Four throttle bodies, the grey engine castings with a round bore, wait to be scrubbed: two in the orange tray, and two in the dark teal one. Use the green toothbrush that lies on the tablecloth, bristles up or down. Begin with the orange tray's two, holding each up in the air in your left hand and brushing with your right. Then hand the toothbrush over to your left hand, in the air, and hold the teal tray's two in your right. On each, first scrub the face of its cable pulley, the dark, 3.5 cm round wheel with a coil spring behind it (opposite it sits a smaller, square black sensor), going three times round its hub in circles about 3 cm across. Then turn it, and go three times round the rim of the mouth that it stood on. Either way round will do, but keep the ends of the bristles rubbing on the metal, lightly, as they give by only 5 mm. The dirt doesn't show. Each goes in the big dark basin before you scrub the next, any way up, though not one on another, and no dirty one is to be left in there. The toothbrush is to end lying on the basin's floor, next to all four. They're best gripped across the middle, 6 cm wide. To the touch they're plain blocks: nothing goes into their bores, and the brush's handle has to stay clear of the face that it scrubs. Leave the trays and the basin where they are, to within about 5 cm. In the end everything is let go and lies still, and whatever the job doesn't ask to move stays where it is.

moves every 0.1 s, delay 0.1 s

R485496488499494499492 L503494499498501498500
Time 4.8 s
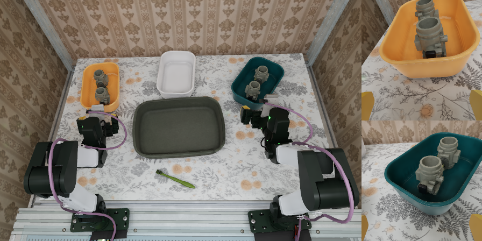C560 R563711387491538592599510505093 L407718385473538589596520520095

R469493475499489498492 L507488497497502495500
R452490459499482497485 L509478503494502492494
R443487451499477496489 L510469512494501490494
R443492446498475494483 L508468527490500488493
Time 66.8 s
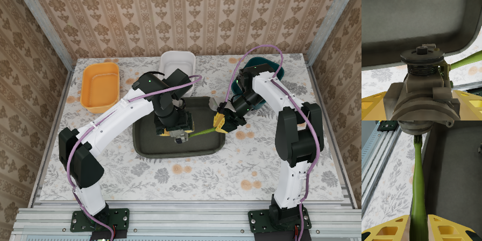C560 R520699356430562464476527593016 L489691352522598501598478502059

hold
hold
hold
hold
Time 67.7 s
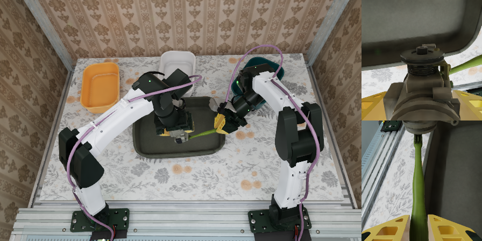C560 R520698354431561461475531592016 L489691352522598501598478502059

R469506506515490505490
R467508516521491508490
R473507526522495509490
R479507532523497509490
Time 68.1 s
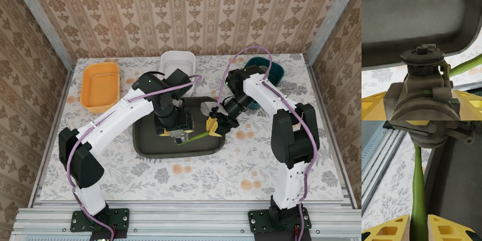C560 R513700354433564462466519592016 L489691352522598501598478502059

R491505531517501507490
R499503528513503505490
R510501517504505502490
R518500510497507500490
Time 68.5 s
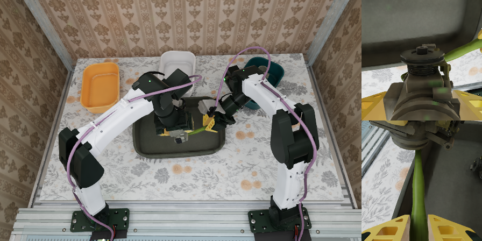C560 R512700359430565469467510594016 L489691352522598501598478502059

R522498500490508498490
R523496489484507497490
R516494480482504496490
R510492475482502496490
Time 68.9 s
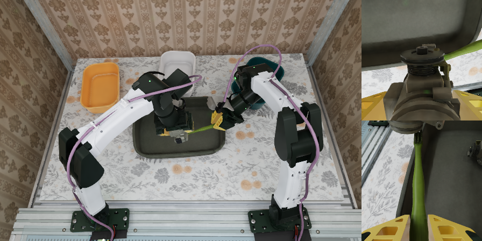C560 R520699359430563468476522595016 L489691352522598501598478502059

R499494477487498498490
R491496480492495499490
R481501490501493501490
R473505497509491504490
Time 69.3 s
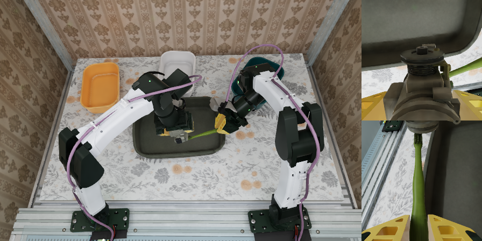C560 R520698354432562461476531592016 L489691352522598501598478502059

R468507507516490506490
R467509517521491508490
R473508526522495509490
R479506532523497509490
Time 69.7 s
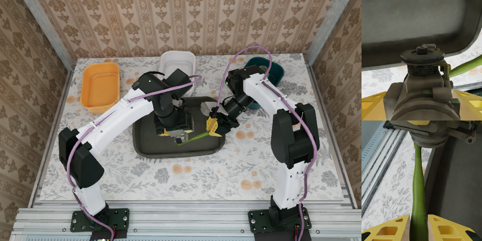C560 R513700354433564462466520592016 L489691352522598501598478502059

R490504531518501507490
R499503528513503506490
R510501518504505502490
R519500510496507500490
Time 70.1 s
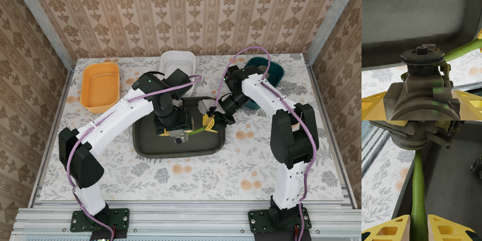C560 R513700360430565470469510594016 L489691352522598501598478502059

R522498499490508498490
R523496489485507497490
R516494480483504497490
R510492475481502496490
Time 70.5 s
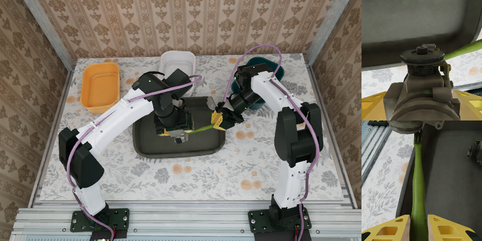C560 R520699359430563468476522595016 L489691352522598501598478502059

R499494476486498498490
R491496479492495499490
R481501489501493501490
R473505497509491504490
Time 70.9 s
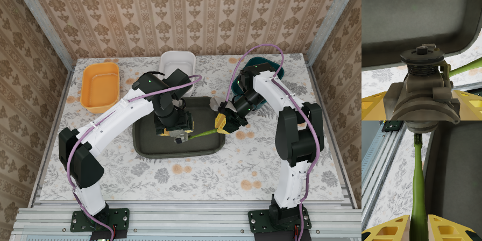C560 R519698353432562460474531592016 L489691352522598501598478502059

R468507507516490506490
R467509517521491508490
R473508526522495509490
R479506532523497509490
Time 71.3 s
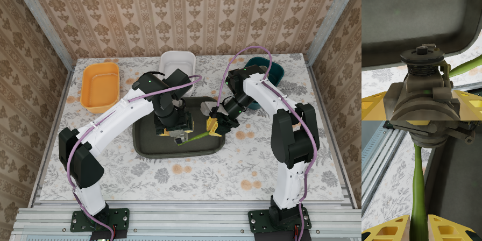C560 R513699354433564462466520592016 L489691352521598501598479502059

R490504531518501508490
R499503528513503506490
R510501518504505502490
R519500509496507500490
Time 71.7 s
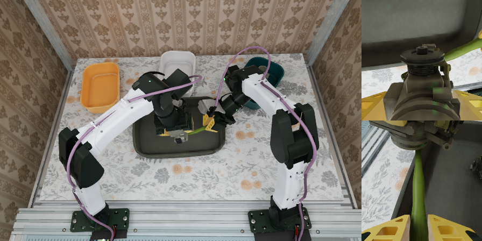C560 R513700360430565469467510594016 L489691352521598501598479502059

R522497499490507498490
R522495488485507497490
R516493480483504497490
R510492475482502497490
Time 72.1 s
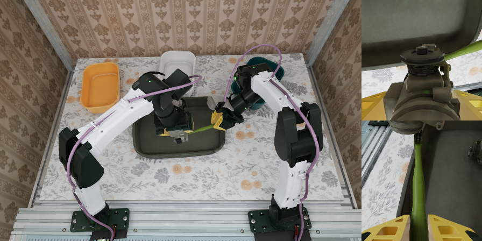C560 R520699359430563468476522595016 L489691352521598501598479502059

R500494476487498498490
R491496479492495499490
R481501489501493501490
R473505497509491504490
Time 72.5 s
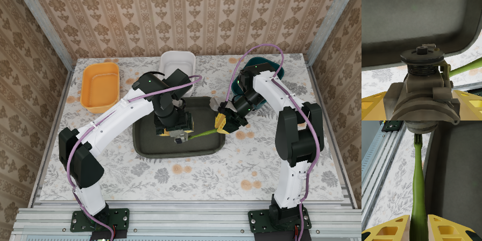C560 R520698354432562461476531592016 L489691352521598501598479502059

R468507506516490506490
R467508517521491508490
R473507526522495509490
R479506532523497509490
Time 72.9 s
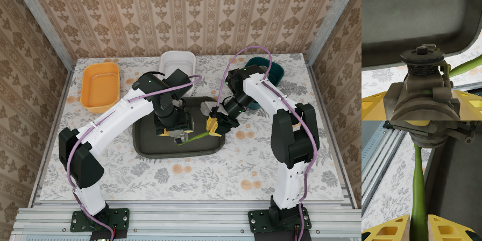C560 R513699354433564462466519592016 L489691352521598501598479502059

R491512518513501506490 L499499500
R499519502504503502490 L497498500
R500520500497510499490 L493496500501499501490
R498516506494516497490 L489493500502499501490
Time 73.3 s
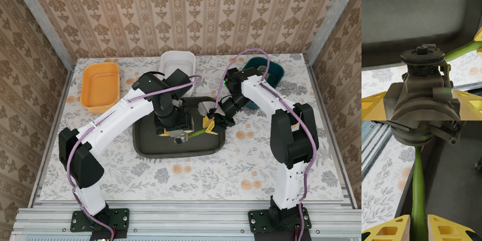C560 R512705355432564465468517593016 L489691352521598501598479502059

R491502519493523497490 L483491501504499502490
R487493526491529497490 L478490501505499504490
R485486527487533498490 L475493503506499505490
R484482527485534499490 L472497507506499506490
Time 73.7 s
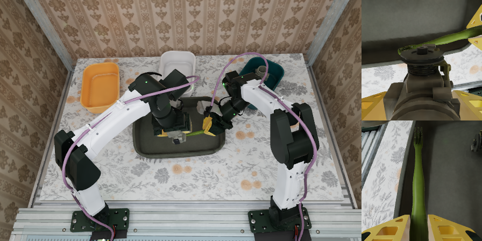C560 R510706361429565473493531595016 L486689351521598503598479501059

R484479526483535501490 L471504511506498507490
R485477525483535501490 L473507514506499508490
R485474526483535502490 L474510516506499508490
R485472526483535503490 L475510517507499508490
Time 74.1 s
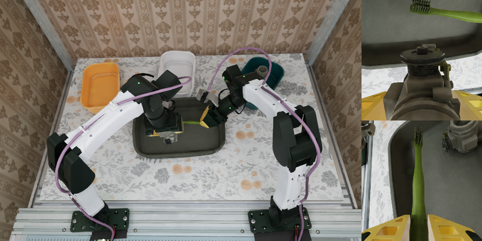C560 R507702367424564485525550582016 L479691352514599505599485503059

R484471527484535503490 L476511519508499507490
R483470527484535504490 L478509522510499506490
R483470527485535504490 L479510524511499506490
R483470529486536504490 L479511525511499506490
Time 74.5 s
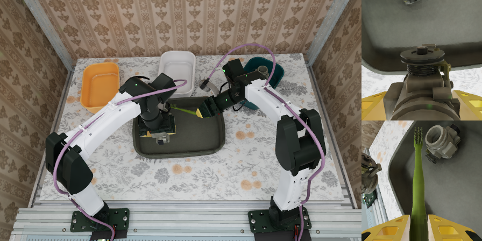C560 R504696374421561497552569551016 L471697355507600507600493504059

R483470530486536504490 L478514526510500507490
R484470530487537504490 L478517526510500507490
R485470528491532505490 L481520524510500506490
R487468527495528505490 L484523522509500506490
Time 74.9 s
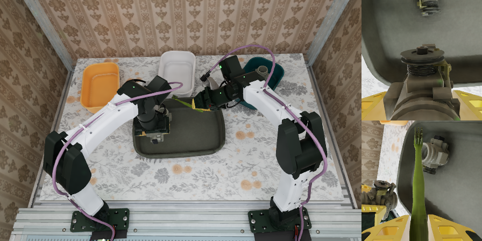C560 R502694378423563506563575519016 L466703358501600510600498504059

R490468523502520505490 L489518519509500504490
R491469521507514505490 L493513518508500503490
R492470518511509505490 L496506517508500502490
R492470516514506504490 L496501516507499501490
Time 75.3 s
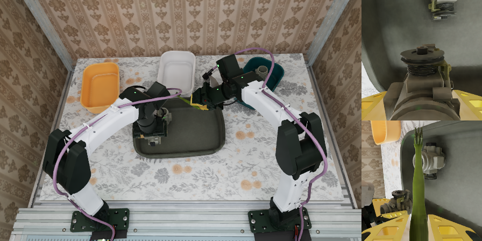C560 R501694380424565510565576500016 L464709359499599512600500504059

R492471515515504504490 L496499514506499502490
R492471514516503504490 L495499512506499502490
R493474513515502504490 L494499511505499503490
R494481512512501503490 L494499511505499503490
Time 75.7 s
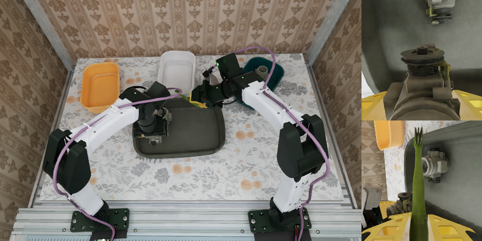C560 R500688382424562517564577504016 L464709361499599514600500504059

R496491510508501502490 L495499509504500502490
R497497508505500501490 L496499507503500501490
R498499505503500501490 L498499504
R498501503
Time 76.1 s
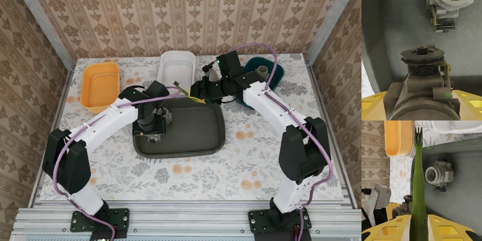C560 R499686384423560522563577508016 L463709363498599517600501504059

R499502501
R500503500
R500504499
R500504499
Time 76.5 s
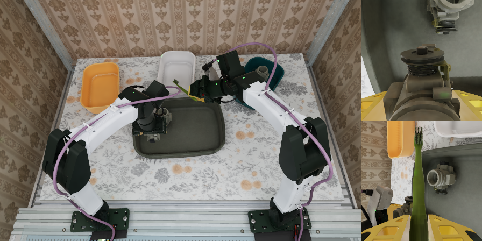C560 R499686384423559522562578509016 L463709363498598517600501504059

R500504499
R500504499
R500504499
R500504499
R500504499
R500504499
R500503499
R500504499
R500503499
R500503499
R500503499
R500503499 L501517500499500501490
R500503499 L501534500498500501490
R500503499 L501545500
R500503499 L502548503
R500503499 L504545506
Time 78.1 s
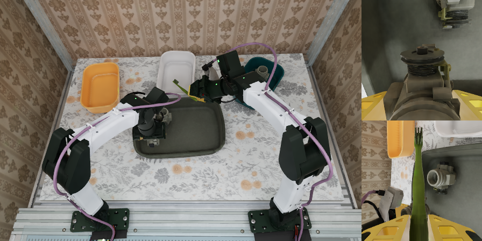C560 R499686384423560522562578509016 L462718361497599516600503504059

R500503499 L505544508
R500502499 L505539507
L504533506
L504522506501500499490
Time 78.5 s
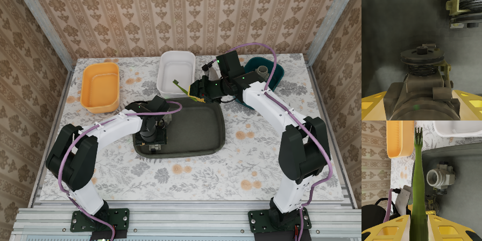C560 R499686384423560522563578508016 L462729362498599517600502504059

L504514506502500499490
L503511505501500500514
L503511505501500500514
L502511504500500500513
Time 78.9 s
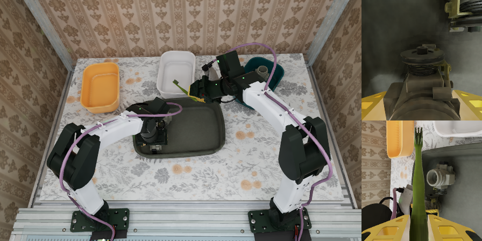C560 R499686384423560522563578508016 L463729363500598520600500504071

L500512499
L498513496497500502500
L497513496496500502500
L499496495496499501500
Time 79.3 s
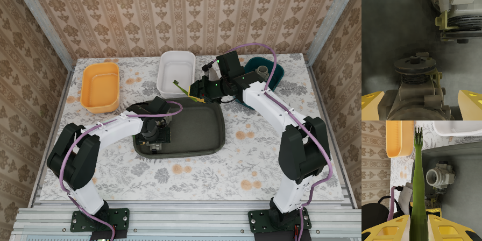C560 R499686384423560522563578508016 L464729364501598521600499504072

L502478496496499500500
L503461497496498498500
R499499500499500501490 L504448496496497496500
R496497501497503502490 L503443499498493491500
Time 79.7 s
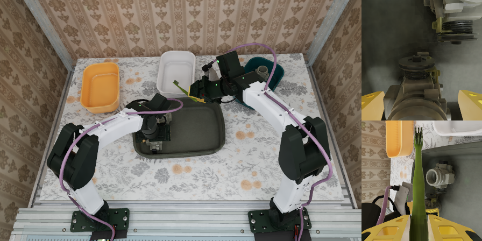C560 R499686384423560522563578508016 L464722365500598521600499505072

R494494503496506503490 L502440501500489486500
R489489505494510505490 L500447507500484479490
R487485509493514506490 L501454511500481474490
R485480514493517507490 L502462513500480471489
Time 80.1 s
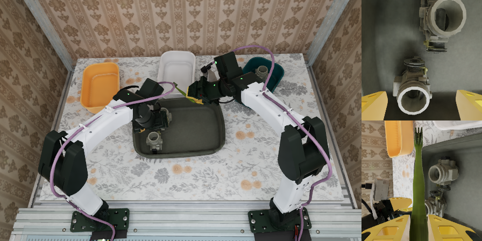C560 R496686383423560520560580495016 L462706370514596526596481521062

R485476518493520508490 L505464515500479468494
R484472522494521510490 L510462520502479465491
R484468524495523511490 L512461525504479463494
R483464526496523511490 L513460527504479462491
